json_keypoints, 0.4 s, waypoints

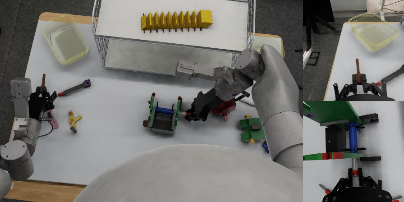R 398 -43 31, -28 52 -81, 94 -4 -35, 12. L 414 385 50, 86 12 -50, 13 -99 -1, 11. Camera 96 34 1021, 32 4 -95, 11 -99 0
{"right": {"points": [431.5, -105.3, 128.2, 383.5, -42.5, 36.6, 413.1, -43.8, 25.6]}, "left": {"points": [311.2, 371.2, 110.4, 416.0, 370.1, 50.0, 412.0, 400.6, 50.4]}}

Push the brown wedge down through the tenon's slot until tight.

{"right": {"points": [433.5, -106.5, 128.8, 391.1, -44.5, 34.6, 409.8, -45.5, 27.7]}, "left": {"points": [309.1, 372.0, 110.4, 414.3, 372.4, 51.8, 412.8, 392.3, 52.7]}}
